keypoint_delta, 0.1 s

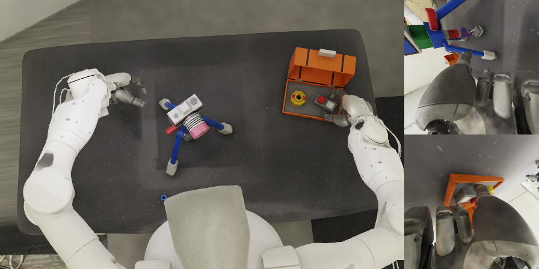R 422 1521 477, -43 87 23, -49 -1 -87, 54, tips -53 -66 199, -51 -129 198, -23 -77 97, -4 -81 91, 15 -88 82. L -180 1392 459, 62 70 -35, -19 57 80, 59, tips -50 65 200, -50 135 199, -21 75 100, -1 76 94, 18 83 84. Camera 1538, 0 97 24, 100 0 0

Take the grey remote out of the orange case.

R500500500483500470517501530t504489498i505513498 L500500500501497496499503504i500500500
